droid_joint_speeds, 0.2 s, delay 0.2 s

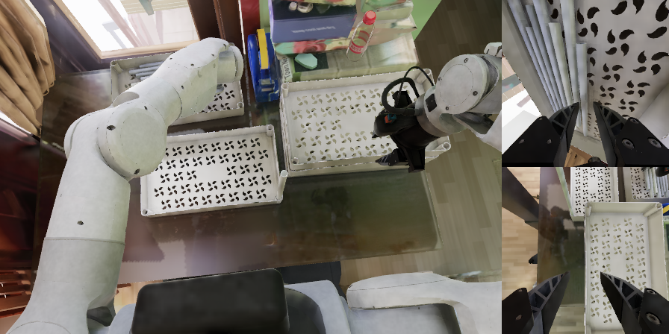R joints -92 45 71 -120 55 0 50, 287 -307 229, 1 26 -97, 100 -2 0, 47. L joints 1 -100 61 -41 -59 49 -37, 575 115 45, 30 42 -86, -94 -3 -34, 23. Camera 96 -49 892, 27 1 -96, -11 -99 -4

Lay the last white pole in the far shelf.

[0.00, 0.00, 0.00, 0.00, 0.00, 0.00, 0.00, 0.39, -0.26, -0.09, 0.29, -0.24, -0.46, -0.06, 0.12, 0.39]
